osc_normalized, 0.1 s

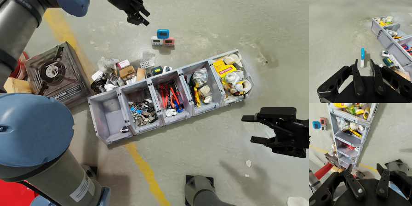R 336 -347 283, 0 58 -82, -71 -57 -40, 81. L 803 10 180, 1 -70 -71, -100 -2 0, 43. Camera 348 -75 653, 13 4 -99, 7 -100 -4

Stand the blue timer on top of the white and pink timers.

[0.000, 0.000, 0.000, 0.000, 0.000, 0.000, -0.85, 0.001, 0.029, 0.013, 0.000, 0.000, 0.000, 0.03]
